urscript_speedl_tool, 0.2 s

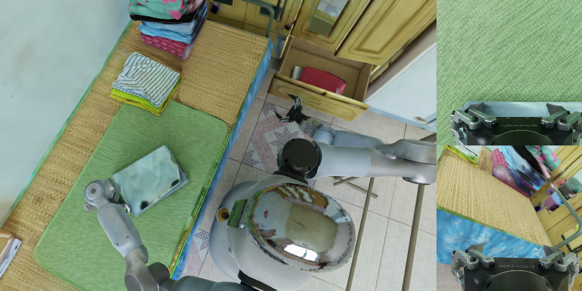R 302 1097 572, -48 40 78, 48 -63 62, 99. L -440 1214 109, -2 100 -1, -55 0 83, 103. Camera 1233, 0 95 30, 100 0 0

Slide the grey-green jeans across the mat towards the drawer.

speedl(in_tool([0.049, -0.099, -0.042, 0.08, 0.22, -0.45]), a=5) # right
rq_move(8) # right
speedl(in_tool([-0.144, 0.002, 0.000, 0.02, -0.36, 0.01]), a=5) # left
rq_move(0) # left
